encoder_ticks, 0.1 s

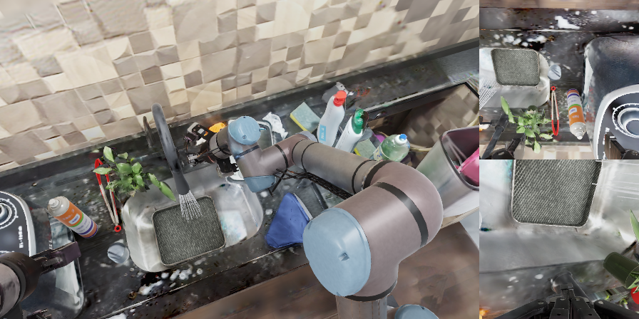R joints 99 -60 102 -158 -66 10, 657 39 111, 35 45 -82, -16 89 42, 0. L joints 73 -127 113 -103 -82 -15, 373 370 421, 48 0 -88, -1 100 0, 87. Camera 116 80 1025, 47 -17 -86, -34 -94 0
3173,1361,3206,256,1292,2165,0,2877,606,3332,871,1118,1879,87

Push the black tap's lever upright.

3172,1365,3194,264,1292,2164,0,2877,606,3332,871,1118,1879,87
